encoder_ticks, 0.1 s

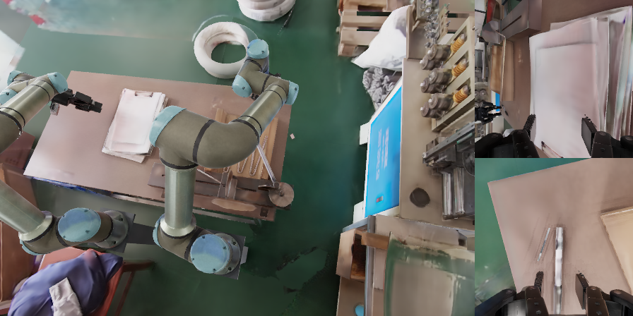R joints 76 -53 86 -123 -90 -90, 696 -276 37, 0 0 -100, -97 23 0, 40. L joints 116 -64 97 -94 -138 38, 487 406 134, 3 -81 -58, -2 58 -81, 55. Camera 40 -428 1130, 30 17 -94, 20 -97 -11
2910,1442,3024,645,1023,1022,40,3370,1321,3155,979,474,2486,55

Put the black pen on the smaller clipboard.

2910,1446,3028,640,1022,1022,40,3370,1321,3155,979,474,2486,55
